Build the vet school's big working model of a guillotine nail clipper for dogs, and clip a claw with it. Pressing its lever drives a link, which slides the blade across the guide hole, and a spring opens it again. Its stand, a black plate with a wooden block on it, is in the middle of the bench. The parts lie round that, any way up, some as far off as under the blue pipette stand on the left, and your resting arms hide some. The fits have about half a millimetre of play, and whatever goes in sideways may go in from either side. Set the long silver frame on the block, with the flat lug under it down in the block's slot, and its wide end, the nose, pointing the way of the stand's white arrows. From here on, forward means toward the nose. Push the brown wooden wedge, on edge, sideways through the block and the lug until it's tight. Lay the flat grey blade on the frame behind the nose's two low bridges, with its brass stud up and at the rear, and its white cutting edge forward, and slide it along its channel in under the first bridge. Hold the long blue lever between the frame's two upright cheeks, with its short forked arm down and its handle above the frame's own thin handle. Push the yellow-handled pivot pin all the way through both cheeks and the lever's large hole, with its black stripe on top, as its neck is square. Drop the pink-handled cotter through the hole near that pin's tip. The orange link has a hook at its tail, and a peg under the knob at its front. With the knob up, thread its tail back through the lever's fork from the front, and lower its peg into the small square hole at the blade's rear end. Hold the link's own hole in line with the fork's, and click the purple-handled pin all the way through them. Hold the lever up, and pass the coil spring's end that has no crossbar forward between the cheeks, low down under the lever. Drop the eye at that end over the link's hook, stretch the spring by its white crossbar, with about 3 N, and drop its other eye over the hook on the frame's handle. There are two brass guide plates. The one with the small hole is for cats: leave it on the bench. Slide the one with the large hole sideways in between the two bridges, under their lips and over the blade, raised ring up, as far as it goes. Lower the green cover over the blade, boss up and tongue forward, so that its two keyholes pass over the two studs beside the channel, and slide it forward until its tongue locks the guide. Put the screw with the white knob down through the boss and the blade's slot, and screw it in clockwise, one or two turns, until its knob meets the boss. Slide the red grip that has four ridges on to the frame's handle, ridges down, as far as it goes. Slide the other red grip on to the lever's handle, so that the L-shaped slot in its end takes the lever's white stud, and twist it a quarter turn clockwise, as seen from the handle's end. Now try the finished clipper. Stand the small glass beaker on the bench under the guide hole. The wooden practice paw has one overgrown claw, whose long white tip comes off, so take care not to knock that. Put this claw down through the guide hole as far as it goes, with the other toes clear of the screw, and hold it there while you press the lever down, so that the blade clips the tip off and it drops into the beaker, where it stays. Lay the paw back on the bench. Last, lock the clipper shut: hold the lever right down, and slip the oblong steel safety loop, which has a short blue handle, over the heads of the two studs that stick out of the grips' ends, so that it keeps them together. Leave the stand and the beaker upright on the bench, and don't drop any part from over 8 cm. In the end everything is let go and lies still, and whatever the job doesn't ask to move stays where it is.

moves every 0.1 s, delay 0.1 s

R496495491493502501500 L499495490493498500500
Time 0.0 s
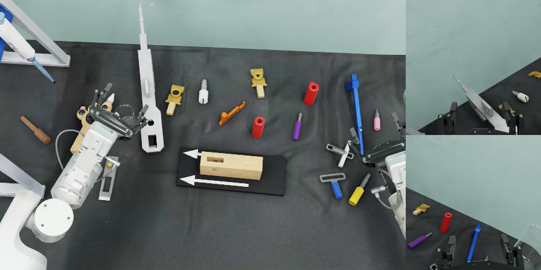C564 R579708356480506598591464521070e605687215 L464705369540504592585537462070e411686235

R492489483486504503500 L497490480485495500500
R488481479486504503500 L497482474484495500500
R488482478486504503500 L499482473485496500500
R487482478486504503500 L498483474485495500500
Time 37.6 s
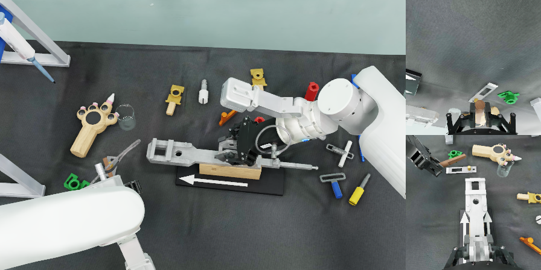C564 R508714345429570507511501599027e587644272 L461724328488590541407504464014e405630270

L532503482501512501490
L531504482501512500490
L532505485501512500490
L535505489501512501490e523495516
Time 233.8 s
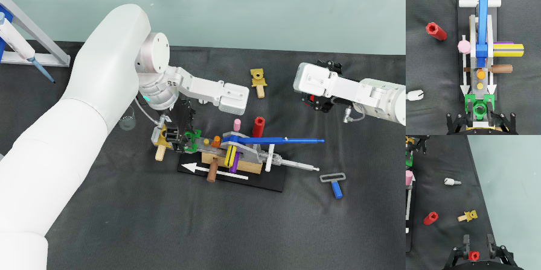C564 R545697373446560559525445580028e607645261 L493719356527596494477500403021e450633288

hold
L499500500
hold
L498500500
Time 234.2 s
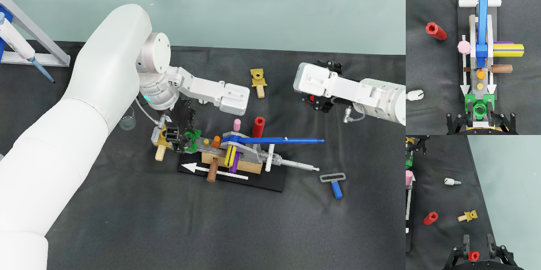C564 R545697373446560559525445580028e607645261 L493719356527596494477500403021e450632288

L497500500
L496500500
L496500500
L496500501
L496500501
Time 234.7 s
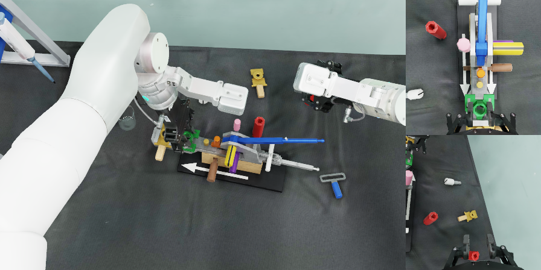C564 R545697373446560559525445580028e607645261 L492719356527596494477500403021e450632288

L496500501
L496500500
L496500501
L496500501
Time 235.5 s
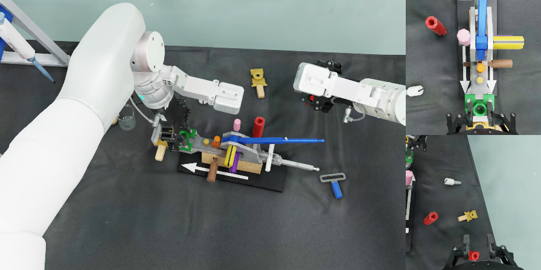C564 R545697373446560559525445580028e607645261 L490719356527596494477500403021e449633288

hold
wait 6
L500500500500499500490
L499500500
L499500499
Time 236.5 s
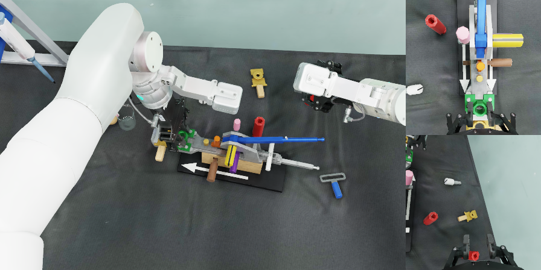C564 R545697373446560559525445580028e607645261 L490719356527596494477500403021e449632288

L499500498500498500490
L499500496
L499500495500498500490
L499500494500497500490
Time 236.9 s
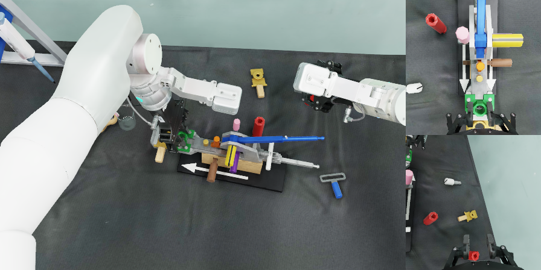C564 R545697373446560559525445580028e607645261 L490719356527596495479501402021e447631288

L499500493500497500490
L499500492499498499490
L499500492499498499490
L500500493500497500490
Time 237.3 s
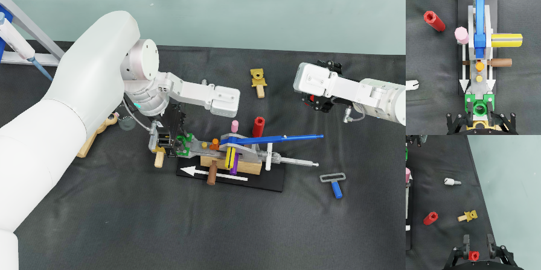C564 R545697373446560559525445580028e607645261 L489719354527596496483501401021e442628287

L500500492500497500490
L501500492
L501500493499498500490e497494499
L502500496
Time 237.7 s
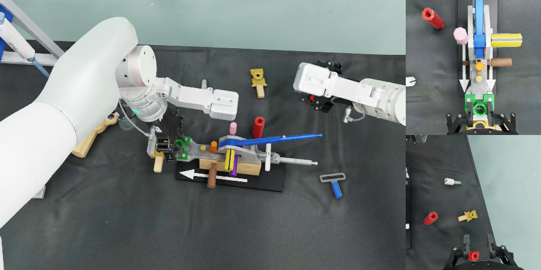C564 R545697373446560559525445580028e607645261 L488719352527596498487501401021e439626287

L502500497
L502500498
L502500498
L502500498
L502500498
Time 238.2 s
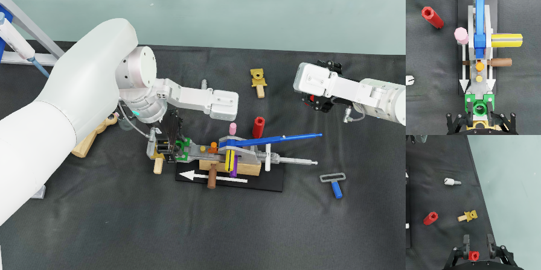C564 R545697373446560559525445580028e607645261 L488719351527596498488501401021e439625287

L502500499
hold
hold
hold
R508509501499506505500 L501500500500500500514
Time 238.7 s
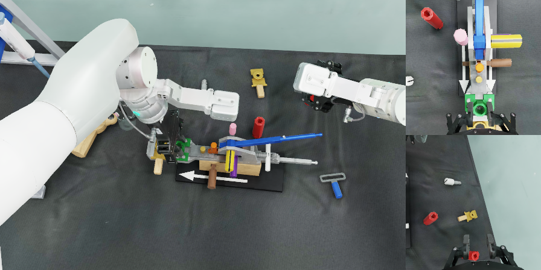C564 R545697373446560559525445580028e607646260 L488719351527596498488501401021e439625287

R516519502498513509500 L500500500500500500508
R519527499496515510500 L499497500
R515525498495513511500 L497493501
R512520499496513511500 L495485502
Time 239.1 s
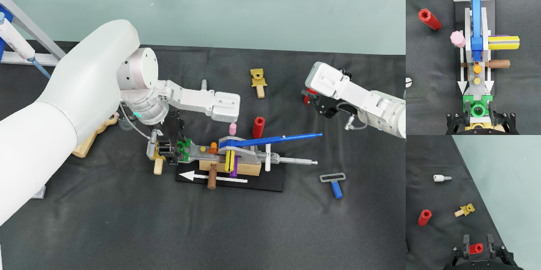C564 R550704374449555566545451575028e609651257 L489719350527596497488500401028e439625287

R512518500496515510500 L494480503
R508517498496514510500 L494481504
R505515498497513510500 L494483504
R505513498496514510500 L498488509501493498500
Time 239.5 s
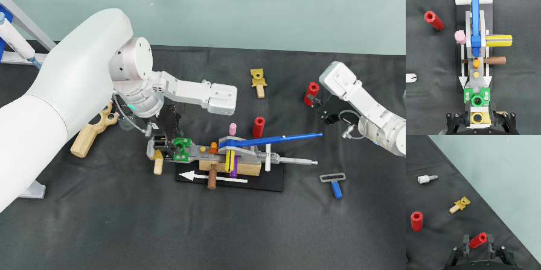C564 R555710375456551574567463565028e609657254 L487713350527596497488500401028e437622286

R503512498496514510500 L502492515502485496500
R501511498497514510500 L504495517503482496500
R500511498497514511500 L504497515503483497500
R499510498496513511500 L505498514503484497500
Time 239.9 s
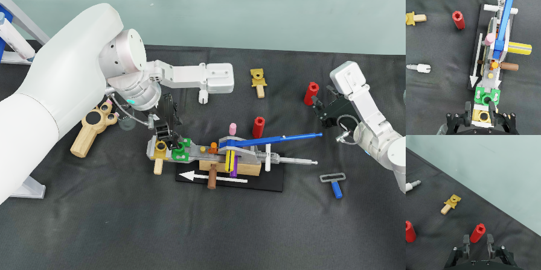C564 R558714375467548581584477549028e609663251 L488710355531595505508502400028e435621285

R500510498496513510500 L505498514503483496500
R500509499497514510500 L505499514503483496500
R499510499497514510500 L505500513503483496500
R496511503497511508500 L505502513503483496500
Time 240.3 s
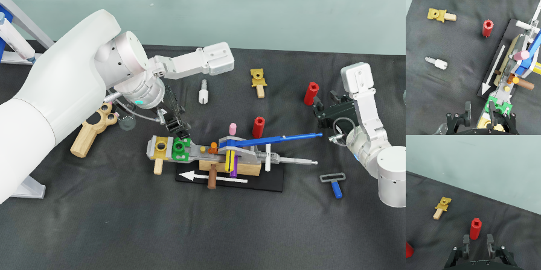C564 R560719376479548585596494527028e605669249 L491710362534592519537506407028e432624285

R495512508498508507500 L505503512503483496500
R498508507499505504500 L505505512503483496500
R499503502 L505506511503483496500
L505508511503483497500
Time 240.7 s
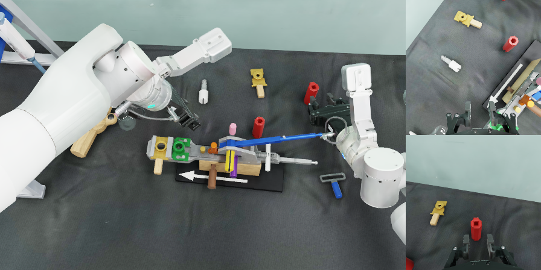C564 R559722378483548586598500520028e601672250 L493712367532589532560507420028e430629284

L505509510503484496500
L506509509503484496500
L505510509503483496500
L505510509503483496500e503526498
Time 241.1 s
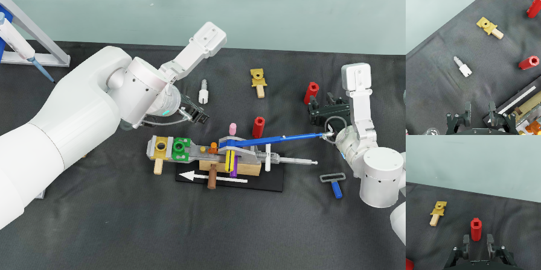C564 R559722378483548586598500520028e601672250 L494715371528586542576507435028e430635284

L506511508503483496500e505527498
L507511507502483496500
L506511507503484496500
L504509509503483496500
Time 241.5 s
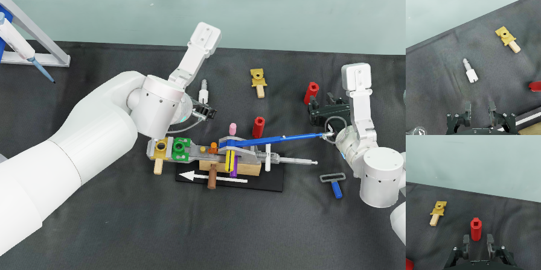C564 R559722378483548586598500520028e601672250 L496719374521583552590505457028e433645284

L503511508502483497500
L505509508503483497500
L505509507503484497500
L503506504502490498500
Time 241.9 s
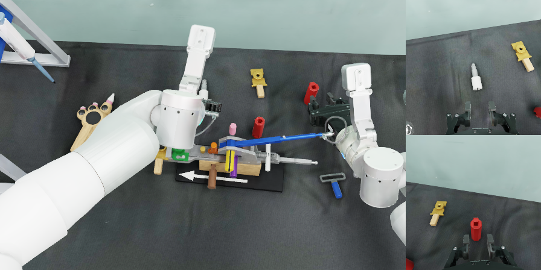C564 R559722378483548586598500520028e601672250 L498723378511579560598501481028e438651284

L501505504501495499500
L498505506500496500500
L499505506500496500500
L500504506501497499500
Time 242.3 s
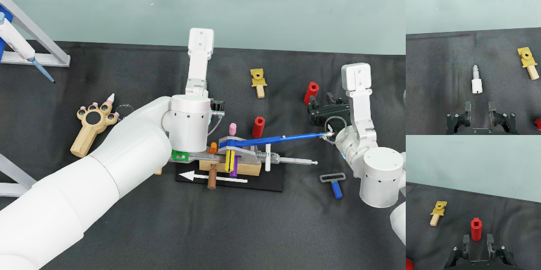C564 R559722378483548586598500520028e601672250 L499726379507579561599500489028e443654284

L499505505501497500500
L498504505501497500500
L499502503
L498500502
